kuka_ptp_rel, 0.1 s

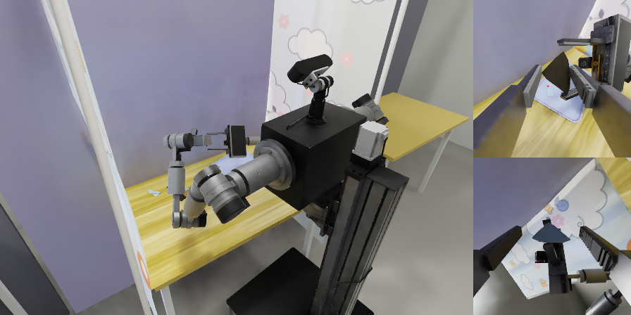R joints 127 -120 -50 -54 57 78 23, 524 38 238, 41 90 15, -54 37 -76, 68. L joints -118 -91 118 -113 -37 78 2, 527 73 257, 44 -76 -47, -80 -57 18, 33. Camera -445 691 940, 63 -53 -56, -65 -76 0

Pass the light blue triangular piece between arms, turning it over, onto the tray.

R: PTP_REL {A1 -0.09, A2 -0.71, A3 -0.32, A4 -0.56, A5 -0.52, A6 -0.43, A7 0.09}
R: GRIP(68.0)
L: GRIP(29.2)
